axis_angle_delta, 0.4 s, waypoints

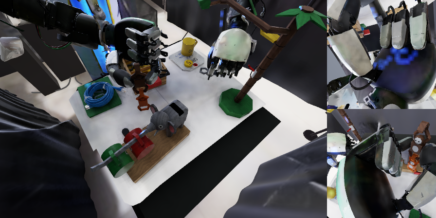R 482 -97 182, 88 -43 -22, -44 -90 3, 19, tips 15 94 76, 16 48 80, 15 73 13, 34 72 4, 50 73 -9. L 463 179 38, -52 -41 -75, 67 -74 -5, 19, tips 36 -97 66, 34 -50 68, 19 -73 9, 32 -72 -5, 47 -70 -19. Camera 668 -182 402, -41 33 -85, 60 80 2

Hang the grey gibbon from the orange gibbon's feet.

right position: 0.0 16.5 0.7; rotation: -0.03 -0.14 0.99 17.4; gripper: 0.0; thumb: 0.0 0.0 0.0
left position: 0.0 0.2 0.2; rotation: -0.83 0.45 0.34 0.2; gripper: 0.0; thumb: 0.0 0.0 0.0
